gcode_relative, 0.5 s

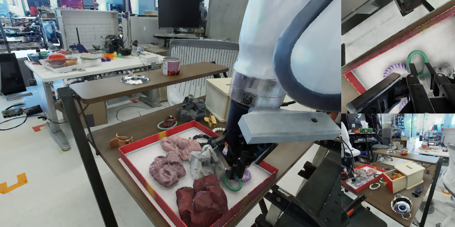R 438 120 40, 0 0 -100, 46 89 0, 18. Camera 278 428 336, 69 -55 -46, -61 -79 4

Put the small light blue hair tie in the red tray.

G91 G1 X9.6 Y-97.6 Z29.4 A0.0 B0.2 C27.5 S18.2
